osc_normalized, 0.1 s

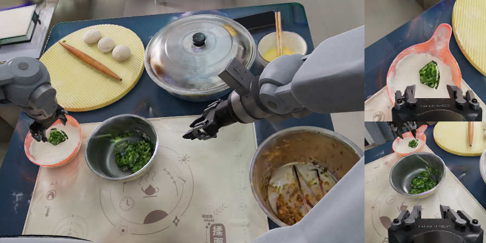R 420 -111 182, 18 66 -73, 90 -41 -15, 34. L 486 282 99, 21 28 -94, 81 -59 0, 62. Camera -7 -197 856, 55 13 -82, 4 -99 -13

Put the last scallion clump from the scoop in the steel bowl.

[0.000, 0.000, 0.000, 0.000, 0.000, 0.000, 0.32, 0.008, 0.014, -0.008, 0.003, 0.002, 0.031, -0.20]
